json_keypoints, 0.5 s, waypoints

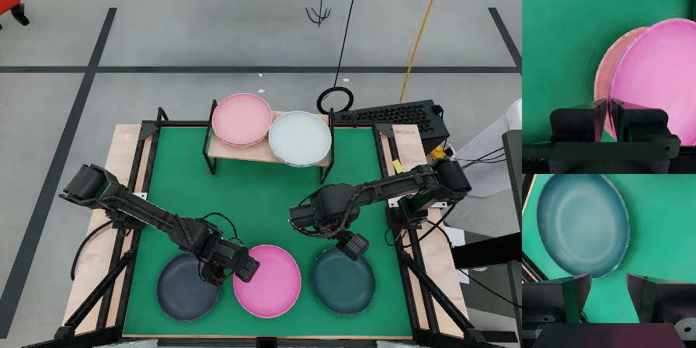R -104 -199 117, -28 -25 -93, 69 62 -37, 39. L -147 76 78, -8 -39 -92, -56 -75 37, 4. Camera -238 11 906, 41 1 -91, 1 -100 -1
{"right": {"points": [-70.4, -168.9, 228.4, -124.0, -217.1, 128.1, -83.2, -180.9, 106.1]}, "left": {"points": [-137.6, 123.7, 187.9, -154.1, 67.4, 82.6, -140.5, 85.6, 73.5]}}

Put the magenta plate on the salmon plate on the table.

{"right": {"points": [-70.4, -168.9, 228.5, -124.3, -217.5, 128.4, -83.0, -180.8, 106.1]}, "left": {"points": [-136.7, 123.0, 160.6, -158.0, 60.0, 58.5, -134.7, 91.2, 43.0]}}
